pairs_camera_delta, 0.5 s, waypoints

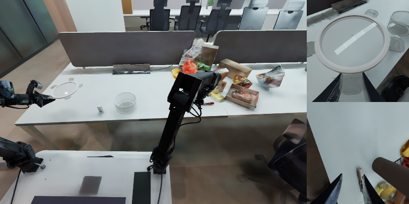R 262 -12 799, -11 36 93, 12 -92 37, 36. L -608 -21 741, 50 -7 86, 80 42 -43, 33. Camera 652, 0 -72 -69

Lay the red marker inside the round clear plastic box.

R: position x=+115 y=+3 z=+12 rotation rx=+3.2 ry=-1.7 rz=-6.4 grip=-1 | L: position x=+0 y=+0 z=+0 grip=-13
